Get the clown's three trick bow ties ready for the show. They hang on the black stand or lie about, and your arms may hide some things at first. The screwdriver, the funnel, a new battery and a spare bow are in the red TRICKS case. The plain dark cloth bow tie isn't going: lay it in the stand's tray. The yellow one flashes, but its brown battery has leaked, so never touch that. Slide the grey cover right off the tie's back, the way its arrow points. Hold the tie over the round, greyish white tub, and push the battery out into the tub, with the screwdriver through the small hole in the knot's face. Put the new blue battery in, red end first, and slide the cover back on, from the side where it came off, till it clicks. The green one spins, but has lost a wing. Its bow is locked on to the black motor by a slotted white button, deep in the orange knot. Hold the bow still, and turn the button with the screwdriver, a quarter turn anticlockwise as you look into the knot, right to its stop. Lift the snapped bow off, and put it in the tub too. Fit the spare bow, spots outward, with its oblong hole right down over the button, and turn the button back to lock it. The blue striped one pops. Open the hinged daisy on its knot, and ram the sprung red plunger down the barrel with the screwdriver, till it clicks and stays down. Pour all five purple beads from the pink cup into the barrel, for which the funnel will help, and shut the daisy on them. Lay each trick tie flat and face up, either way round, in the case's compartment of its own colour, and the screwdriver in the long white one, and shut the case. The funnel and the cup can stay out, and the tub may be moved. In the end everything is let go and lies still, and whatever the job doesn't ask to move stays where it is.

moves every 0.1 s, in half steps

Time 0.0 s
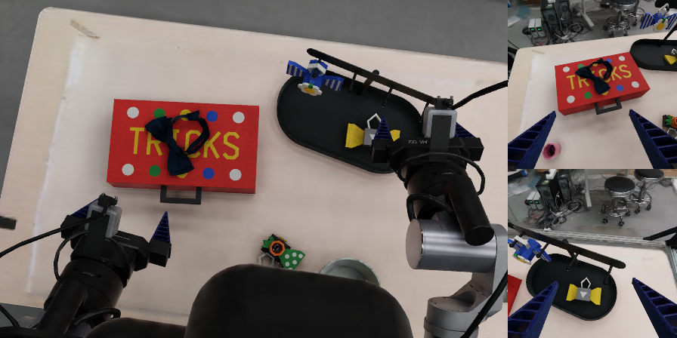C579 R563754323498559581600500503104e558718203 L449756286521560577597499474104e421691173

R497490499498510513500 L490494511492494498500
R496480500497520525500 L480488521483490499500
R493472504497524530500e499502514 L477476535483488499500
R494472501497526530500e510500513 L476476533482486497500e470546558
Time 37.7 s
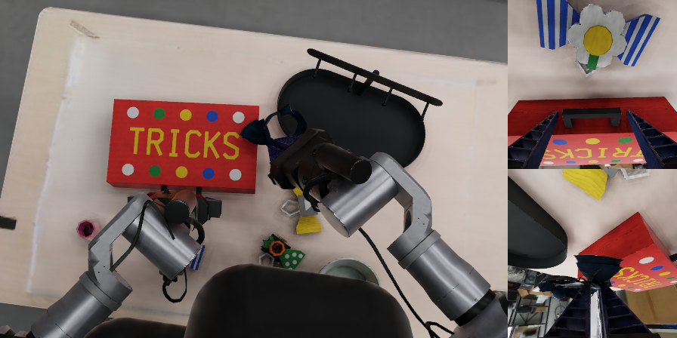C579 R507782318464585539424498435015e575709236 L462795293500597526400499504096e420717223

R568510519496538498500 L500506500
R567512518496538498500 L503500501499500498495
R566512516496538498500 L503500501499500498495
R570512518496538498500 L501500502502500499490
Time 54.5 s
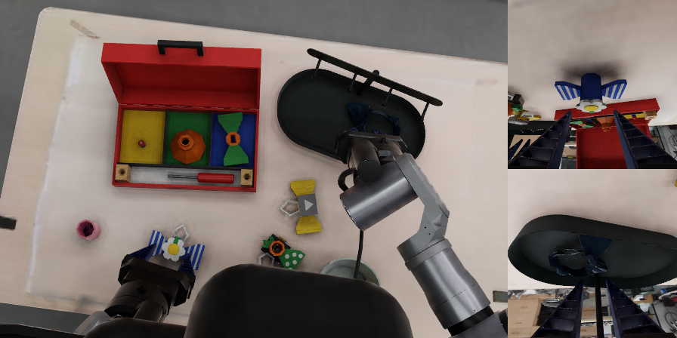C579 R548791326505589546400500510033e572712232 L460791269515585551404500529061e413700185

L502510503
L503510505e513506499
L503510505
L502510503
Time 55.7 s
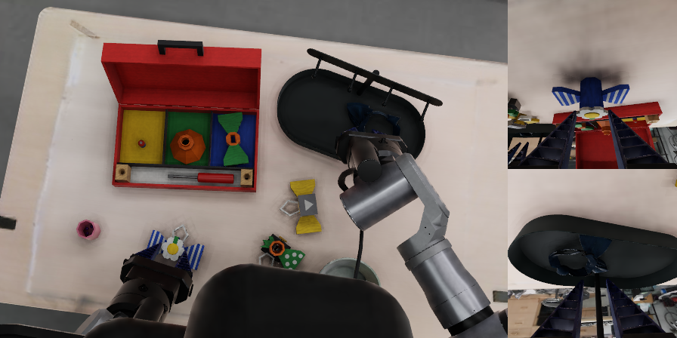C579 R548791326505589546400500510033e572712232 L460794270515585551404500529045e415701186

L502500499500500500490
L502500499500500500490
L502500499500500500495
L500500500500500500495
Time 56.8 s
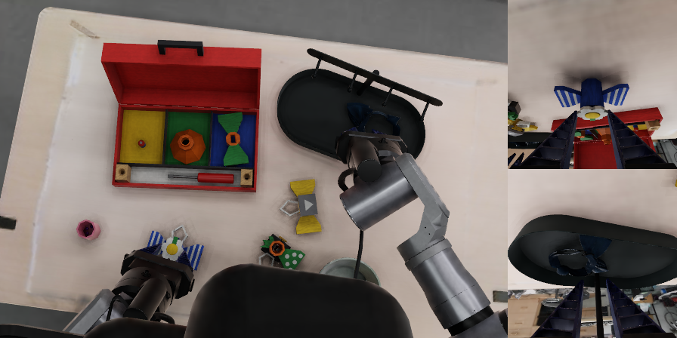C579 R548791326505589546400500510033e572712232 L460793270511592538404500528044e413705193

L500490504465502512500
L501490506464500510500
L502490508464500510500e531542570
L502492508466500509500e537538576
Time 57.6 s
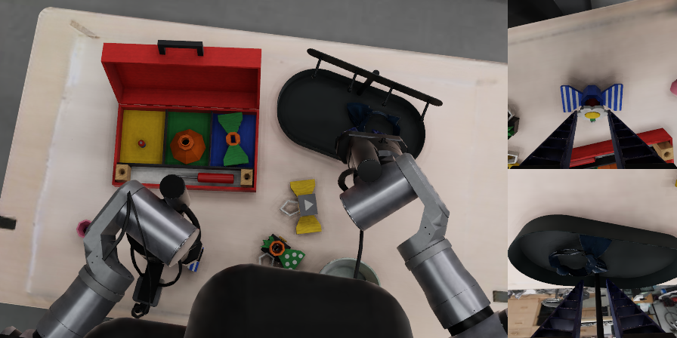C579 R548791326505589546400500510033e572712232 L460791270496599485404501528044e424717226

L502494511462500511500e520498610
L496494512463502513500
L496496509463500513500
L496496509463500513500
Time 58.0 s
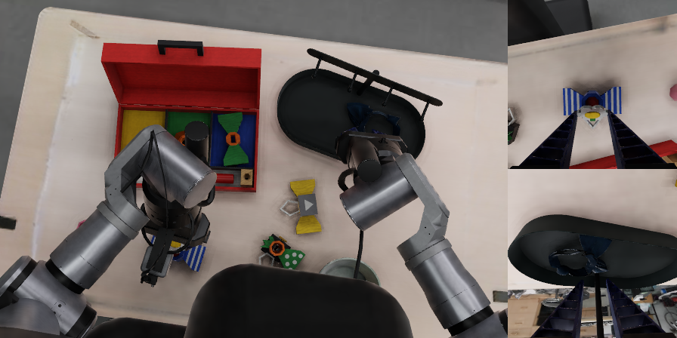C579 R548791326505589546400500510033e572712232 L461789271489590458404502528044e427715248

L495496510464502515500
L495498508480502510500
L493500504496500505500
L496500498
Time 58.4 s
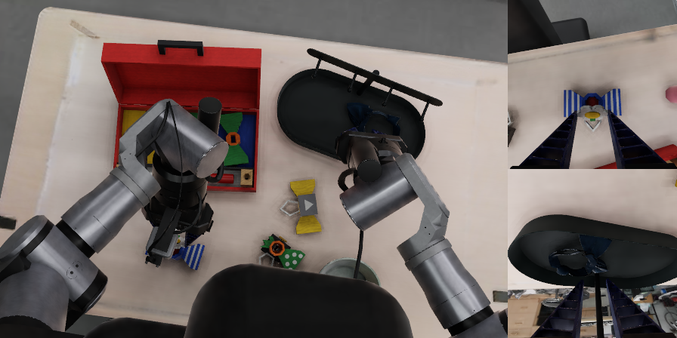C579 R548791326505589546400500510033e572712232 L461789272485584448404500529044e431711259

hold
hold
hold
hold
L498500501498500501515
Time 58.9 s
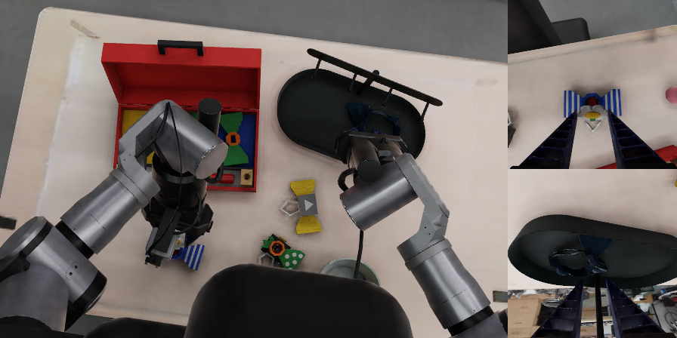C579 R548791326505589546400500510033e572712232 L460789272485584448404500528046e431711259

L498500501498500501515
L501500502500500500510
hold
hold
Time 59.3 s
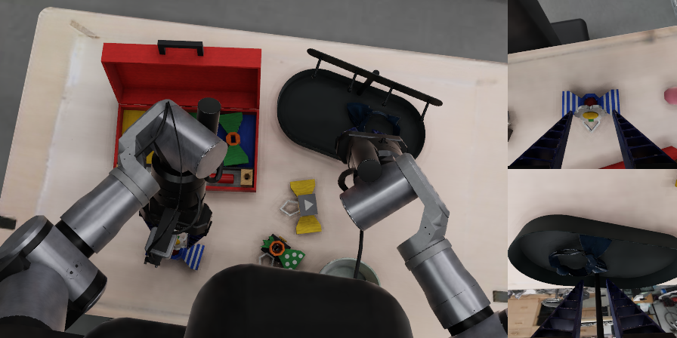C579 R548791326505589546400500510033e572712232 L460789272484584448404500528057e430711258

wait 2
L501500502516500495500
L501500502531500490500
L499500498538502489500
L503500498537502487500e426494456
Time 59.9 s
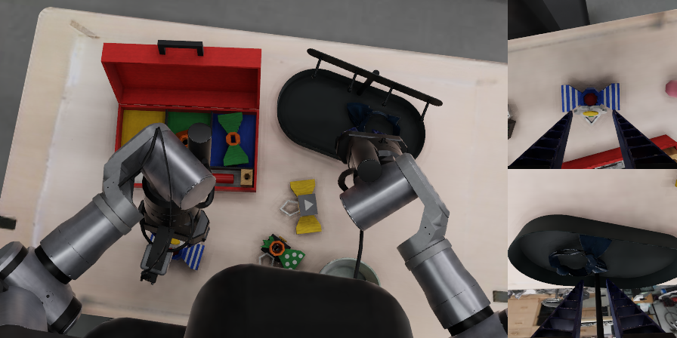C579 R548791326505589546400500510033e572712232 L461790273490594467404500528057e421713249

L503500498535502488500e427486460
L499500498536502490500
L505500497538500489500
L500498496536500490500
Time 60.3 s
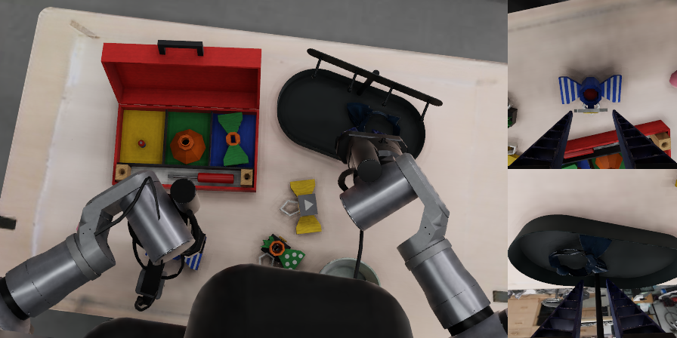C579 R548791326505589546400500510033e572712232 L461790274498600494404499528057e408710238

L501498495535502488500
L501500495535502488500
L500500493533500489500
L500500493533500489500e485486403
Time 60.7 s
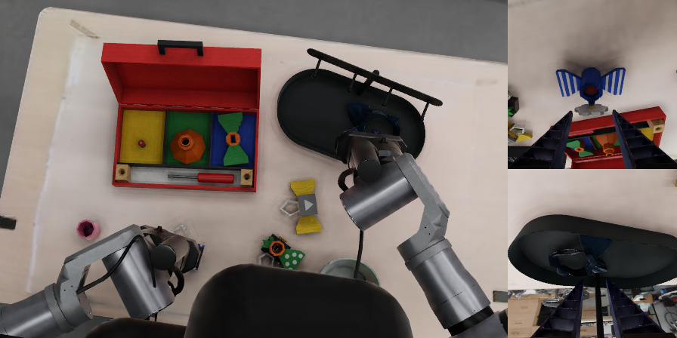C579 R548791326505589546400500510033e572712232 L461789274506598521404500528057e401707224

L500502493536500490500e495486393
L499502491535498488500
L499502491533500489500
L495504491533500492500e530478392
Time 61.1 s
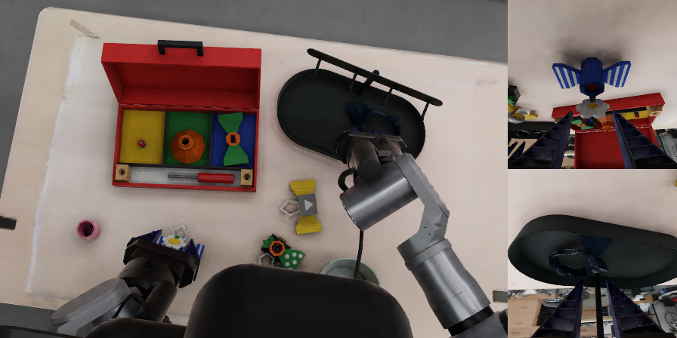C579 R548791326505589546400500510033e572712232 L462788275515587547404500529057e401704206

L495506489517500497500e532488422
L489508490
L493502504501498502495
L495500503500500500495
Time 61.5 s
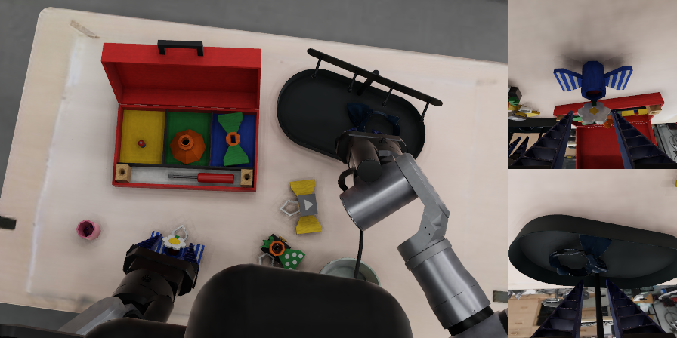C579 R548791326505589546400500510033e572712232 L462789273515585550404500528055e404702197

L497500502500500500490
L495500503501500502490
L498500504503500501490
L498500504500498500490
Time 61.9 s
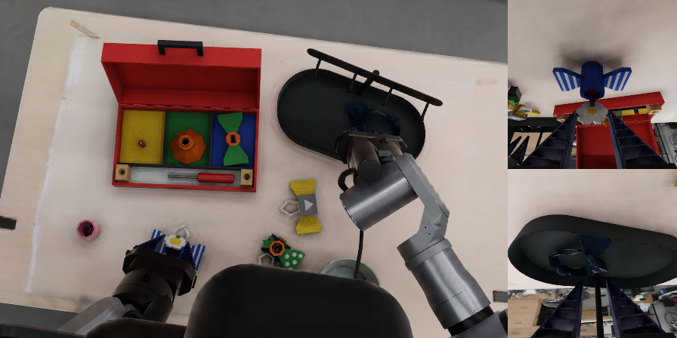C579 R548791326505589546400500510033e572712232 L462789273515585551404500529044e404702197

L497502502500498500490
L497500502500500500495
L497500502501500502495
L497500502501500502495
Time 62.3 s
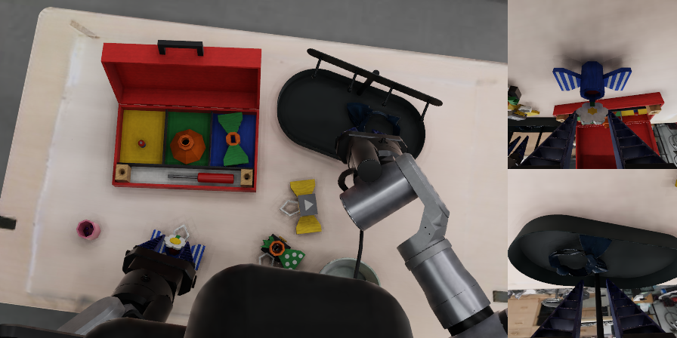C579 R548791326505589546400500510033e572712232 L462789273515585551404500528044e404702197

L498502501500500500505
hold
hold
L497500502
L497500502
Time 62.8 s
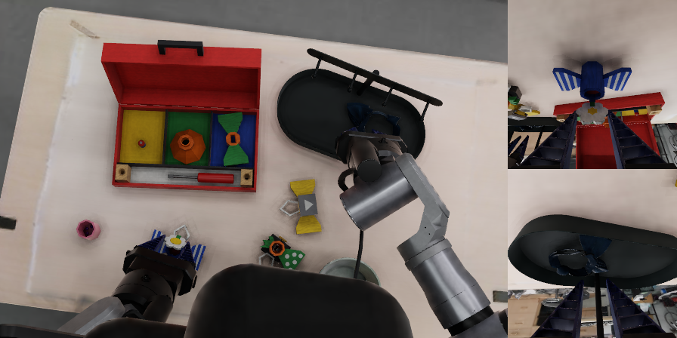C579 R548791326505589546400500510033e573712232 L462789273516585551404501528044e404702198

hold
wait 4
L499500503484500505500
L500500504469500510500
L501498506465500512500e511534568
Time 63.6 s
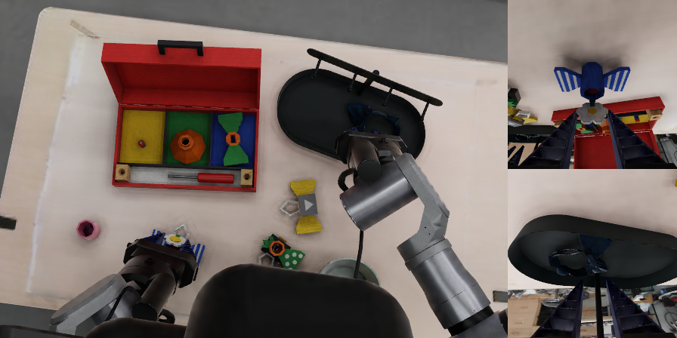C579 R548791326505589546400500510033e573712232 L462789274512592538404501528044e404706206

L503498505465500512500e525536564
L502498508462500511500
L504498510464500510500
L504500510465500512500
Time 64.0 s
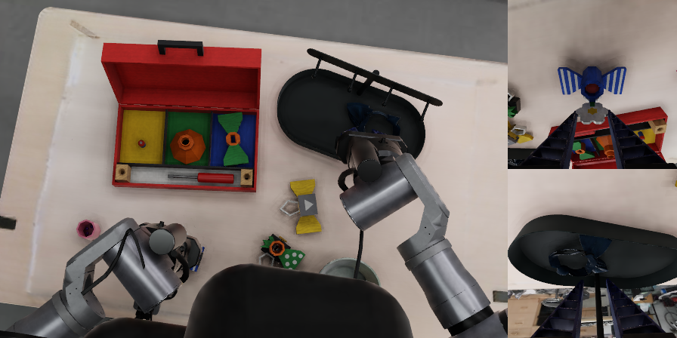C579 R548791326505589546400500510033e573712232 L462789275503599511404500528044e409712221

L504500510465500512500
L502502511464500510500
L502502511464498510500
L503502512464498510500
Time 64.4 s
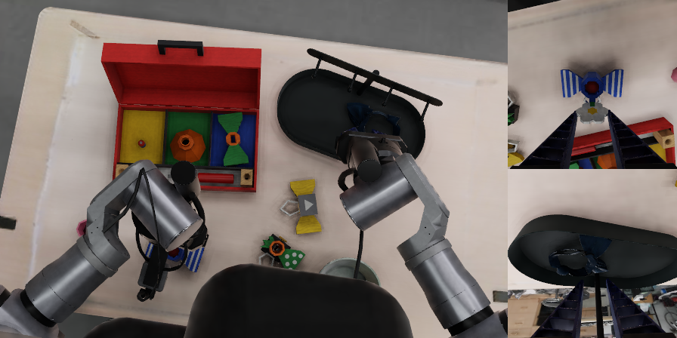C579 R548791326505589546400500510033e573712232 L462789276496599484404500528044e419715238

L502502511464500510500
L504502510465500512500
L502504508463498513500e545476592
L504504507462498511500e548466595
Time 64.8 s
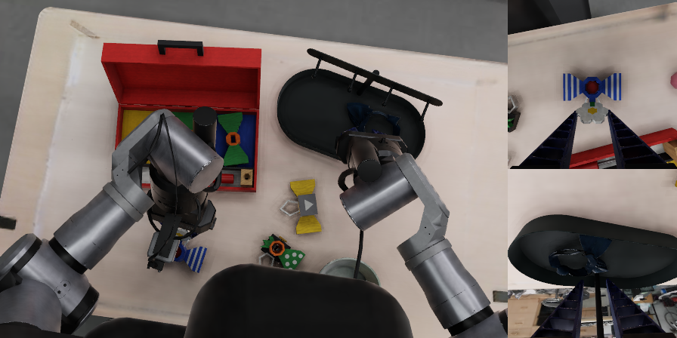C579 R548791326505589546400500510033e573712232 L463790277489590459404501528044e429712254

L495504510463500513500
L500502504479500508500
L500502500495500503500
hold
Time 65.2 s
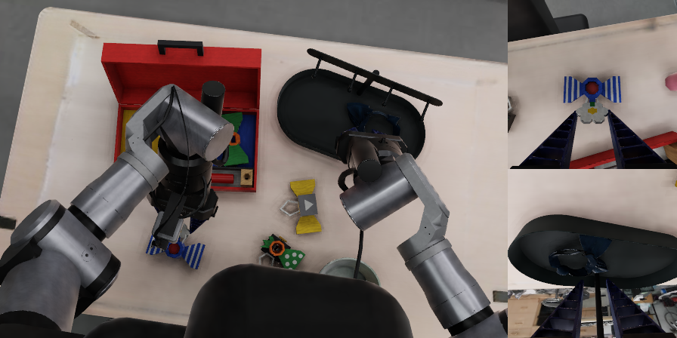C579 R548791326505589546400500510033e573712232 L463790278485584448404500528044e436708264

hold
hold
hold
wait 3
L500500500500500500515
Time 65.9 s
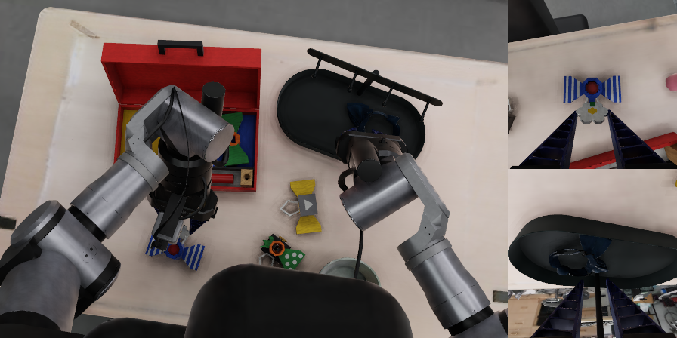C579 R548791326505589546400500510033e573712232 L463790278485584448404500528046e436708264

L500500500500500500516
L500500500500500500511
hold
hold
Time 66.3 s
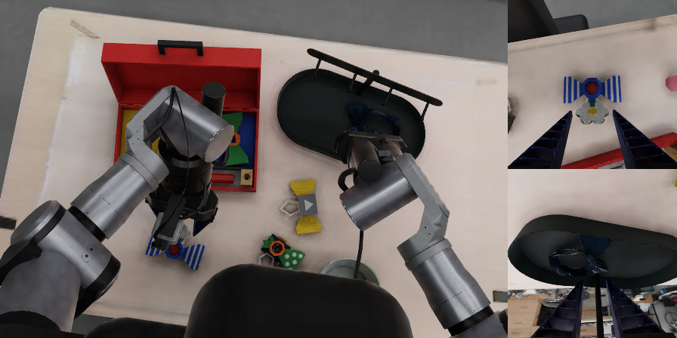C579 R548791326505589546400500510033e573711232 L463790278485584448404500528058e435708264

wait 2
R524482497 L503472505500510500500
R547466492 L506446510500518500500
R560458494 L509460518502526499500
R552458494 L502488522503532501500
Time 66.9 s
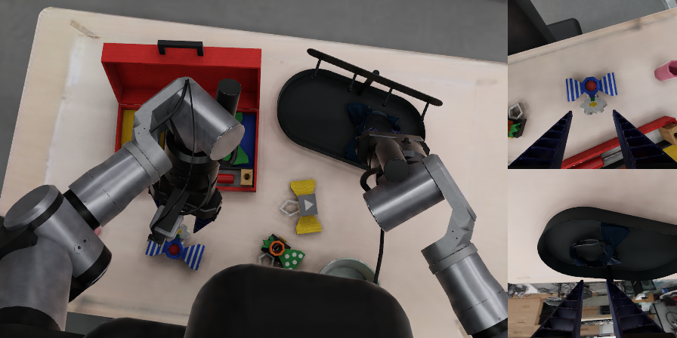C579 R557785324505589545400500510033e580709229 L464783280478584451409501542058e435705269

R553458495 L509500518500534500500e525474534
R555458494e533486477 L511502522500536500500e529470536
R533474496e515496482 L505504527501538502495
R509492499 L509504523501536502495
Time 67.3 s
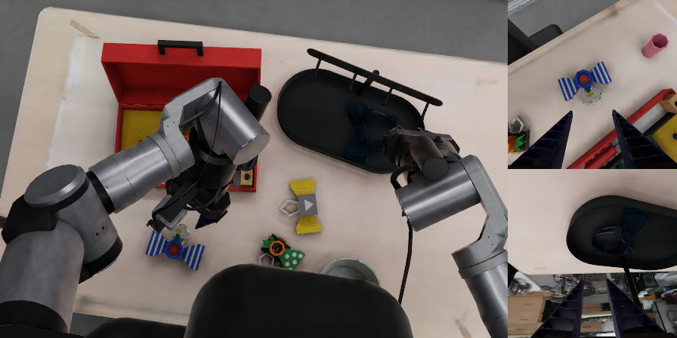C579 R566779324505589546401501510033e586707226 L465784283468584456421502562057e440701273

R497500499 L513504520503538501490
L511504522500538500490e531476521
L512502523500538500492e531474523
L506502529503538501500
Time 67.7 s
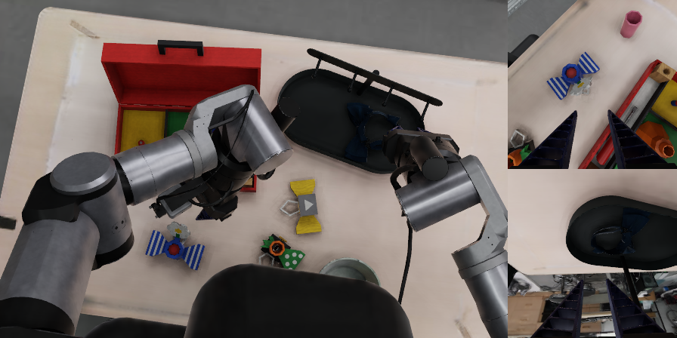C579 R566779324505589546400501510033e586707226 L468785288456584469444502583044e447697277

L511504522502538499500
L512504523500538500500
L514502522500538500500e528482511
L512502523502536499500e522480513
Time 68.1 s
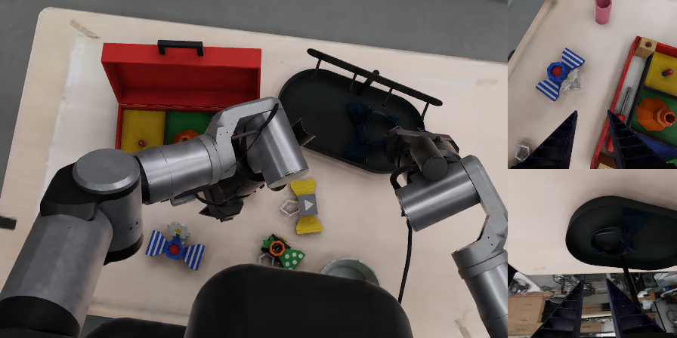C579 R566779324505589546400500510033e586707226 L471786292450585481469503595044e452695278

L509502527503538501500
L512504523502538499500
L515504521502540499500
L514502522500538500500
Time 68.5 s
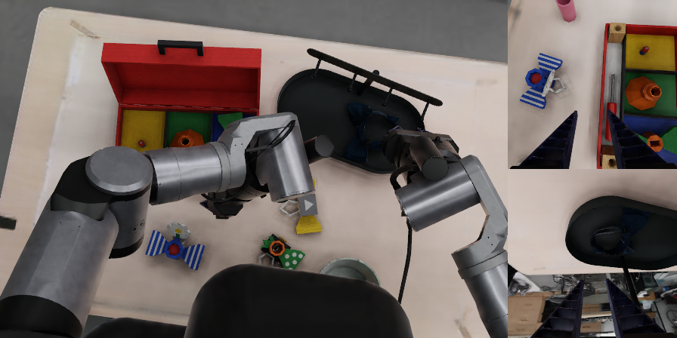C579 R566779324505589546400500510033e586707226 L473787296448585496497503600044e455693278

L515502521500538500500
L515502524502538499500
L514504522502538499500e502486511
L514504522502538499500e500486512
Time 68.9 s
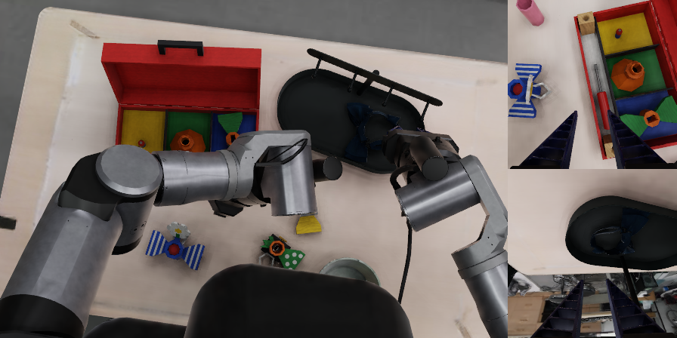C579 R566779324505589546400500510033e586707226 L476788300449586509522503598044e456692279

L510502524502540499500
L512502523500538500500
L512502523500538500500
L513502525502538499500
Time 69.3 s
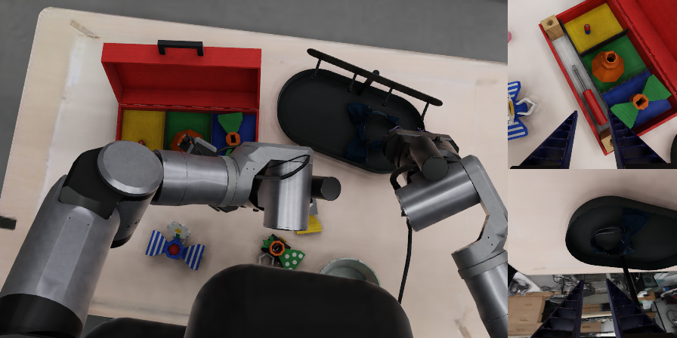C579 R566779324505589546400500510033e586707226 L478789305455586525551502586044e455691280

L512502523501538497500
L514502522501538497500
L514502522502538499500
L514502522500538500500
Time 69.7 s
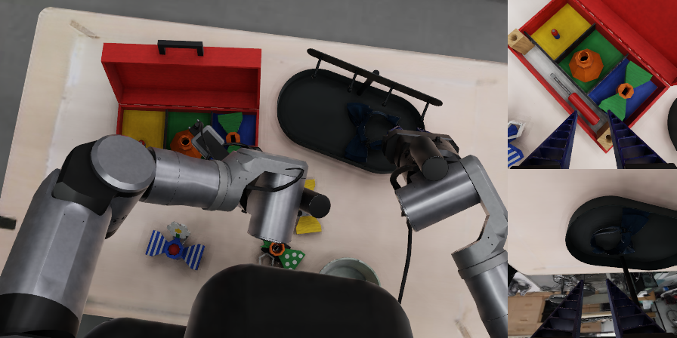C579 R566779324505589546400500510033e586707226 L481790309465586536573502568044e452689282

L512502523500538500500e479502504
L512502523502538499500e473504502
L514506515499536498500
L513504518499538498500
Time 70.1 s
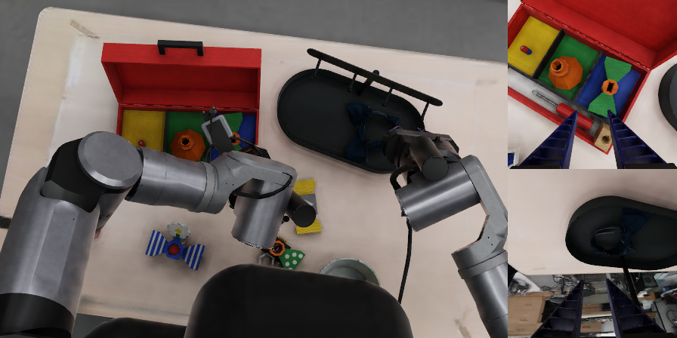C579 R566779324505589546400500510033e586707226 L484791313477587544589501545044e448689283

L507500515502522499500
L504500514502518499500
L510502513500524500500
L505500516500522500500e477506497
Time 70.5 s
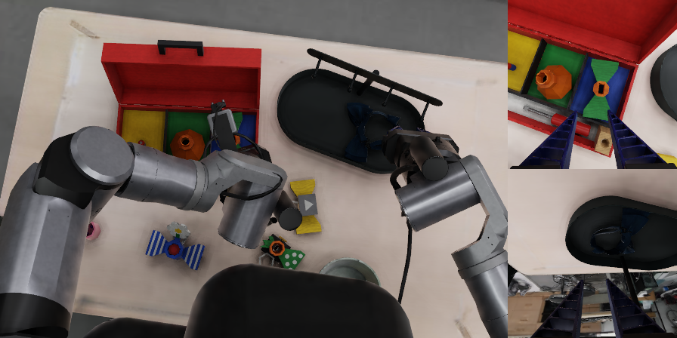C579 R566779324505589546400500510033e586707226 L485792315484587547595501531044e446688284

L505498511502512499500e482512494
L503502505499508498500
L507500507500514500500
L506500513502516499500
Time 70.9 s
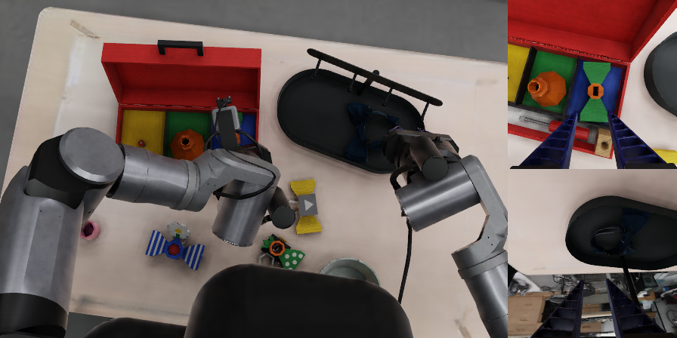C579 R566779324505589546400500510033e586707226 L487792317490587549598500520044e442689284

L506500513502518499500
L504500510500514500500
L501498506e490508495
L500498504e491510494
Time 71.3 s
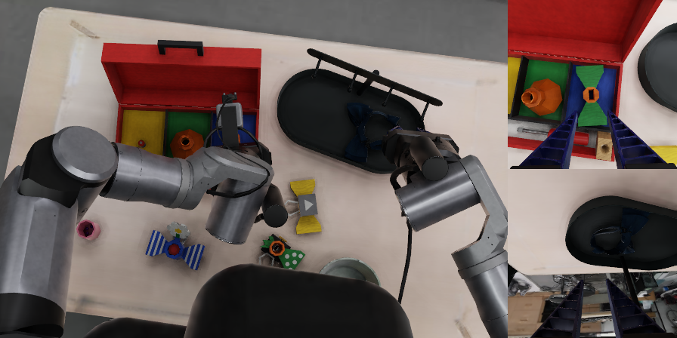C579 R566779324505589546400500510033e586707226 L488792318494587549599501511044e441688284

hold
hold
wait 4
L497512511502498499500
L496524521503496501500
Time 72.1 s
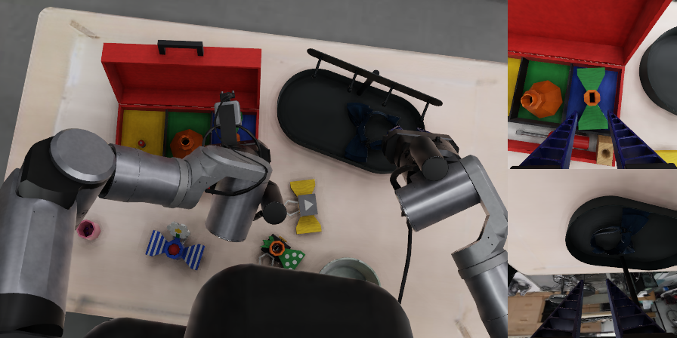C579 R566779324505589546400500510033e586707226 L487793320494586550599500513044e440689283

L495526519
L498522515502498499500
L497512507
L501512502
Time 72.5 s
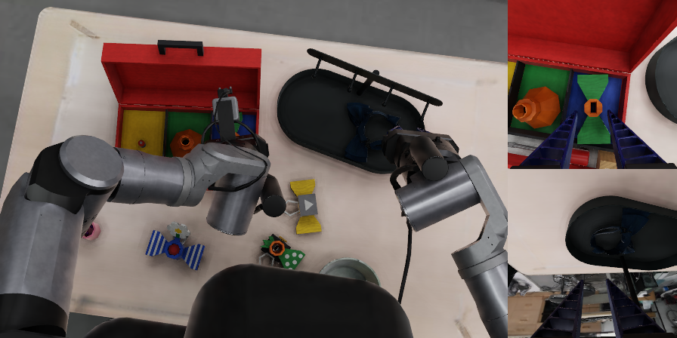C579 R566779324505589546400500510033e586707226 L487797323493586551599499514044e442692282

L502512503
L499514505
L499512503
L501512502
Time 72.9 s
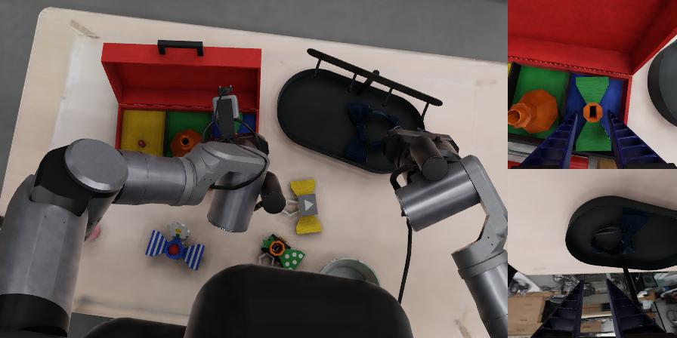C579 R566779324505589546400500510033e586707226 L486799325493586551599499514044e443693281

L501512502
L499510503e501512490
L500508500e499512491
L503504498
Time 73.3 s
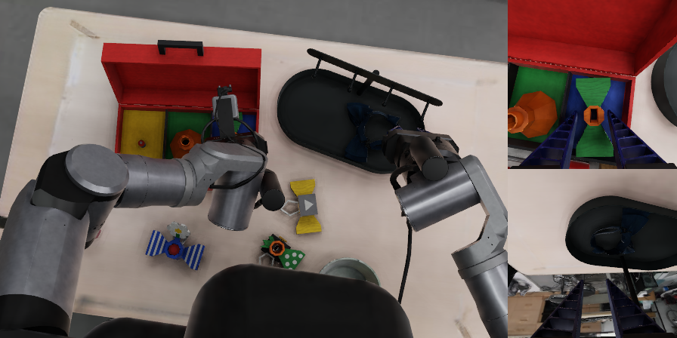C579 R566779324505589546400500510033e586707226 L486800325493586551599500514044e444694280

L503502498
L503500498500500500460
L503500498500500500460
L503500498500500500472
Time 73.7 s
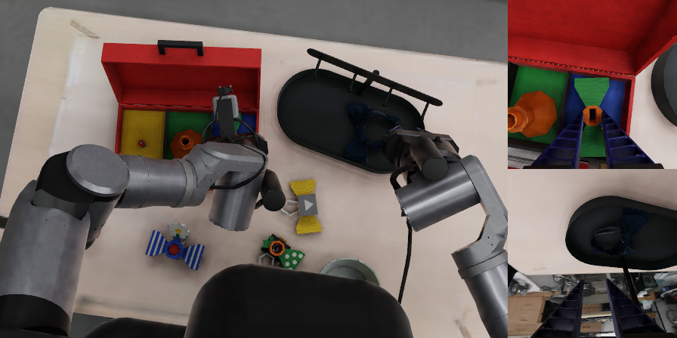C579 R566779324505589546400500510033e586707226 L486801325493586551599500514027e444694279

L503500498500500500475
L503500498500500500475
L503500498499500498475
hold
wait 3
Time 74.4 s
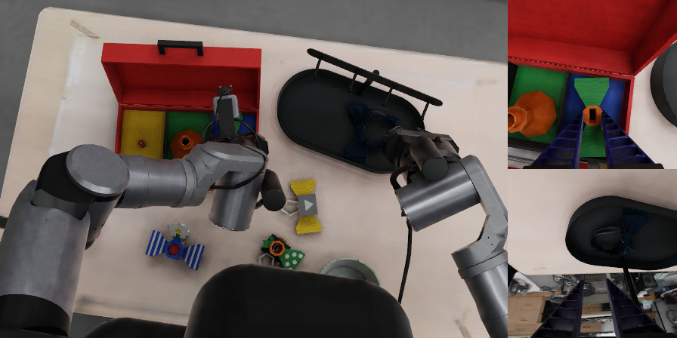C579 R566779324505589546400500510033e586707226 L486800325493586551599500514027e444694279

R486496492500496507509 L501472495498498497490
R471492483498492513508 L502442492496494490490
R475490482498492513505 L506434494495496489490
R470486481498490515500 L507456489495494484490
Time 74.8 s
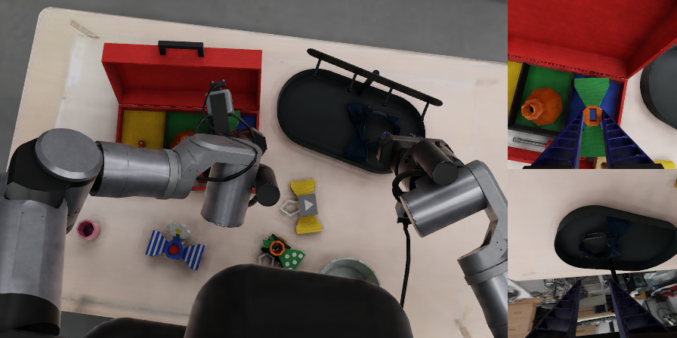C579 R560777320494590544400492505041e588706224 L486791324497587548598494518027e436689283

R463484478497490518500 L507472484493490481490
R459484476497488518500 L504482479491486477490
R458484474495488519500 L504484479491484473490e442504486
R461484475496488521500 L502486476489484471490e436506480
